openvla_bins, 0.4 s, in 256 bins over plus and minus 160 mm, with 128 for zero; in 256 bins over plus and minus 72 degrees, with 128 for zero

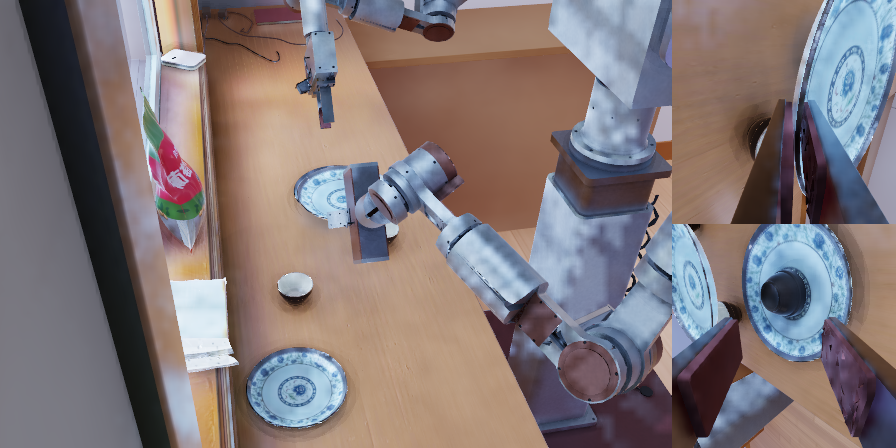R -19 -214 1470, 12 99 -9, -14 11 98, 39. L 32 -6 1247, -12 8 99, -12 -99 6, 4. Camera 867, 0 -79 -62

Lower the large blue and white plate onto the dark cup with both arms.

126 121 135 123 130 127 74 118 81 189 128 128 128 0
